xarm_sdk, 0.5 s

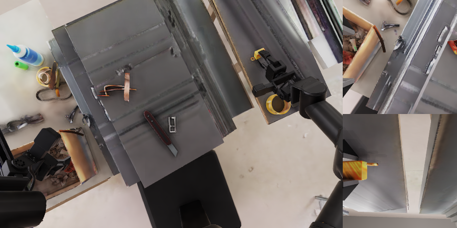R 525 -513 108, 86 6 -51, 51 3 86, 28. L 422 326 325, 11 -17 -98, -84 -55 0, 63. Camera 399 -27 1133, 2 -4 -100, -34 -94 3
right.set_servo_cartesian([525.4, -513.1, 107.6, 120.9, -0.2, 94.0])
right.set_gripper_position(224)
left.set_servo_cartesian([422.2, 326.4, 325.1, 179.9, -11.9, -56.6])
left.set_gripper_position(503)

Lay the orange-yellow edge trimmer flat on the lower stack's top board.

right.set_servo_cartesian([525.4, -513.4, 98.9, 121.0, -0.3, 93.9])
right.set_gripper_position(99)
left.set_servo_cartesian([422.2, 326.3, 325.1, 179.9, -11.9, -56.6])
left.set_gripper_position(508)
